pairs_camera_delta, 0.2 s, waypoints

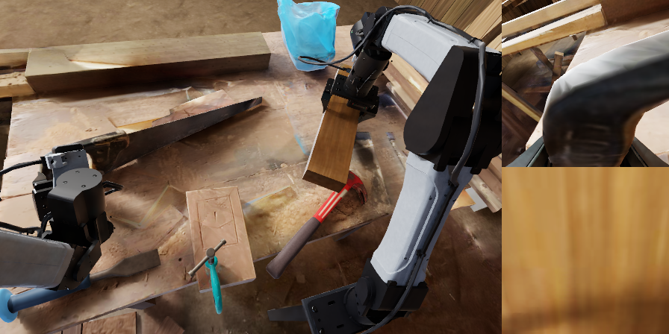R 238 -141 682, -7 47 88, 93 36 -12, 85. L -387 15 515, -71 -49 50, 66 -23 71, 44. Camera 567, 13 -50 -85

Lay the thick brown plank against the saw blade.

R: position x=-23 y=-36 z=-41 rotation rx=+5.8 ry=+7.2 rz=+9.3 grip=-42 | L: position x=-2 y=+4 z=+2 rotation rx=-1.0 ry=+0.1 rz=-0.6 grip=-44
